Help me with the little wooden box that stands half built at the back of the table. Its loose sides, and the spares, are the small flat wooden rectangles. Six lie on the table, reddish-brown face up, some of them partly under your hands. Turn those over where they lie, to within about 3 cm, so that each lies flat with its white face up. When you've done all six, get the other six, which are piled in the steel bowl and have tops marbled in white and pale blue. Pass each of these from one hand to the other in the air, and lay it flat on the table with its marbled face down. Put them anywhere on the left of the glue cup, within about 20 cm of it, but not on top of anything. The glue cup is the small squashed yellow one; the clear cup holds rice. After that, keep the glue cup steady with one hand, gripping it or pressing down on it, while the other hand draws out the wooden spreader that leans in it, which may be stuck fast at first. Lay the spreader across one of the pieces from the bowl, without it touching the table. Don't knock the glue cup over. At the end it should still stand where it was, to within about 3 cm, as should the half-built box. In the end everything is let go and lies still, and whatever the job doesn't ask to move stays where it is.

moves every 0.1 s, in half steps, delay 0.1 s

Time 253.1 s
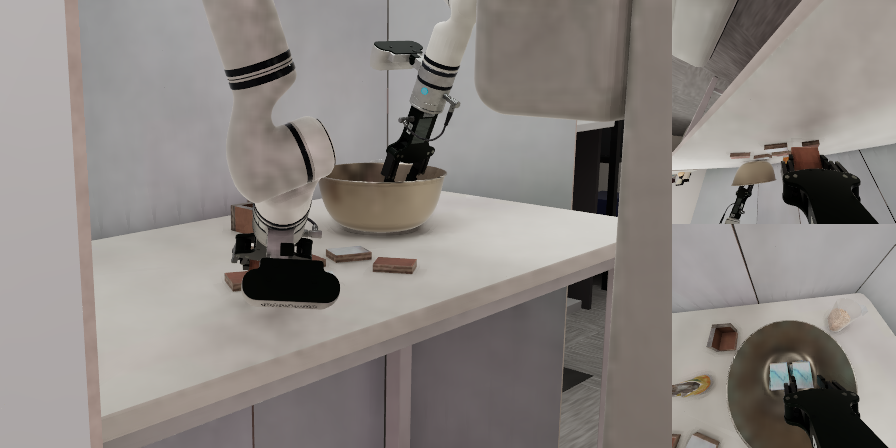C512 R524566632473591531576500565046e594466606 L480574525488551585401495489055e474481446

hold
hold
hold
hold
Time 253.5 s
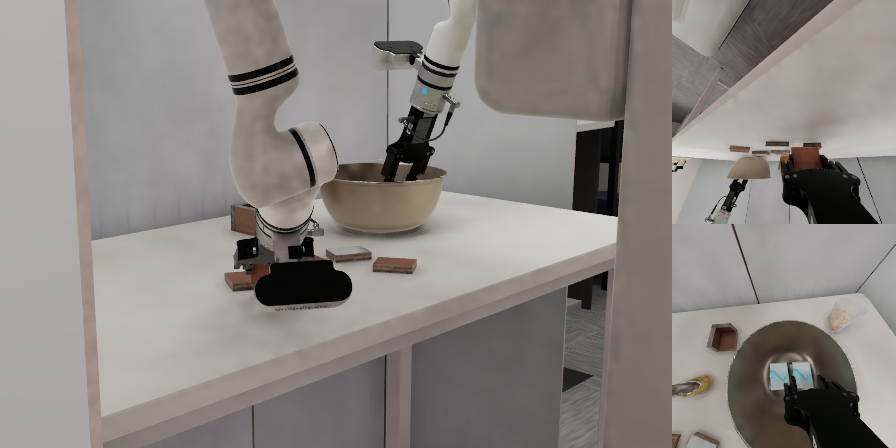C512 R524566632473591531576500565046e594466606 L481574525488551585401502486055e475482447

L498504499502500501509
L500510497
L505518494
L506522492
L508518483497500500500
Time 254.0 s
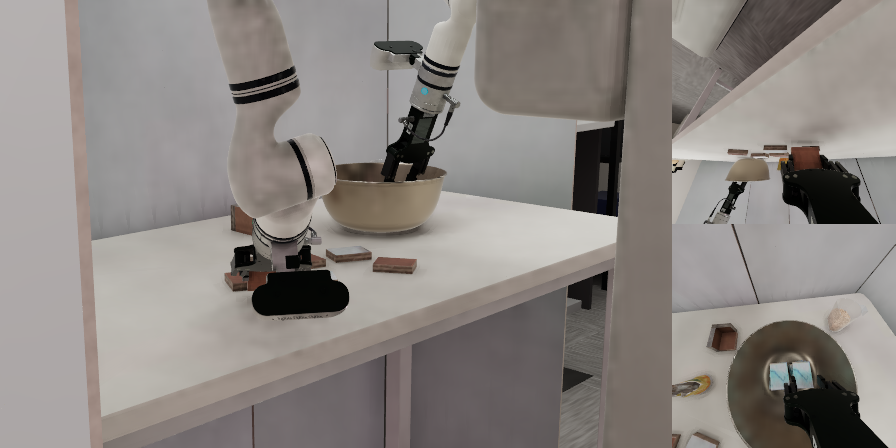C512 R524566632473591531576500565046e594466606 L480578523488550586401501485055e476484447

L510512475496500499500
L508512468492500497500
L503514467491500498500
L504516473491500498500
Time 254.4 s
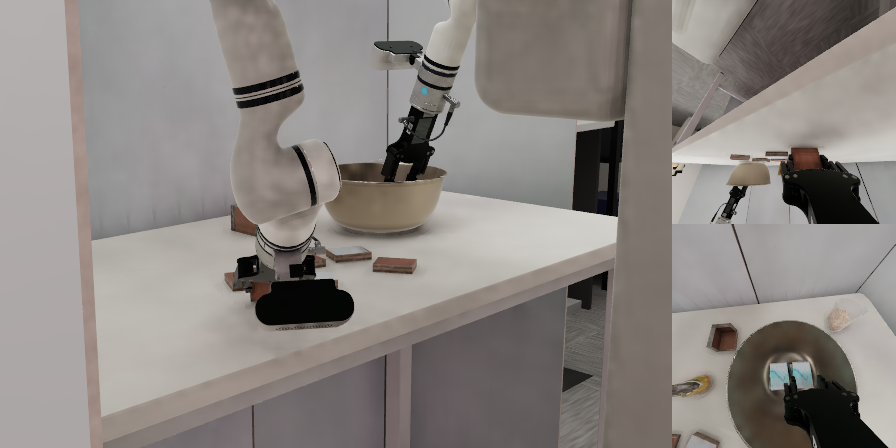C512 R524566632473591531576500565046e594466606 L481579519488553584401501486055e477485446

L505516478493500499500
L503510487496500499514
L502506491497500498507
L500502497500500500505
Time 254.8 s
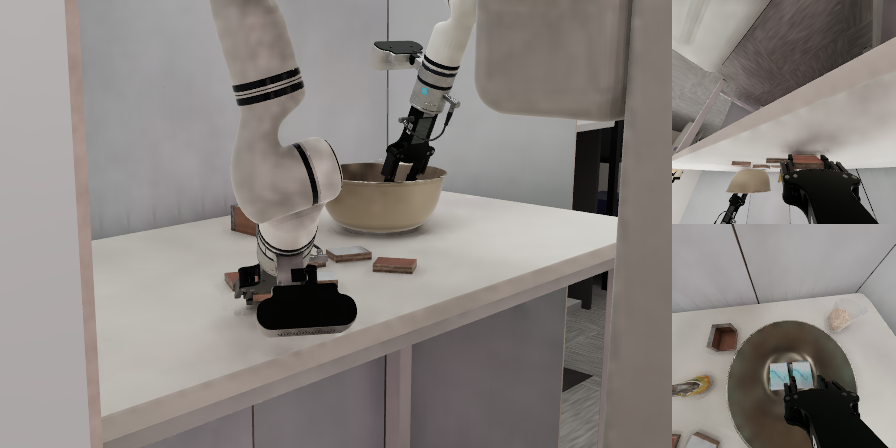C512 R524566632473591531576500565046e594466606 L482582516489556582401501486061e477484445

hold
L503490500
L503480500499502502500
L494470501492518529500
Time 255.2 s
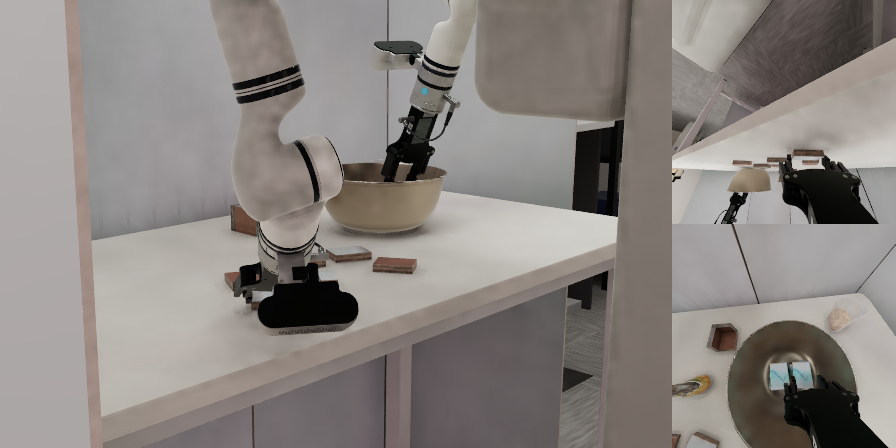C512 R524566632473591531576500565046e594466606 L483580515489556582401501486061e476483444

L492462504488534554500
L490464510484546569500
L487470513479554581500
L484474520479556581500
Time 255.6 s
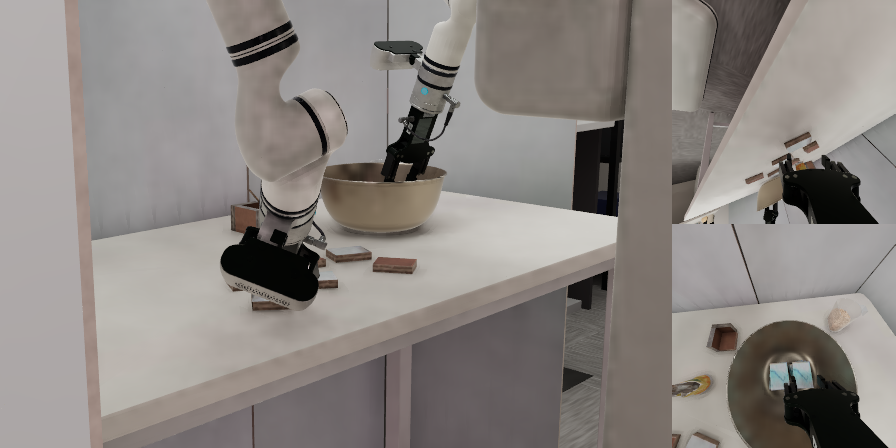C512 R524566632473591531576500565046e594466606 L482574517487560579411458518061e472476444

L483480522479556578500
L482484526480556576500
L484488526479556575500
L483490530478556572500
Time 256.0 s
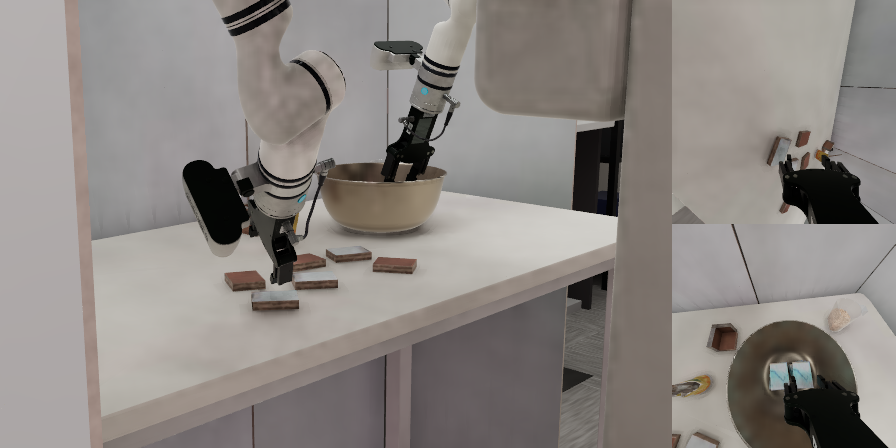C512 R524566632473591531576500565046e594466606 L479570521484564576467425557061e468471449

L485494532478556569500
L488498531479556565500
L489500530479554562500
L490502528481552559500
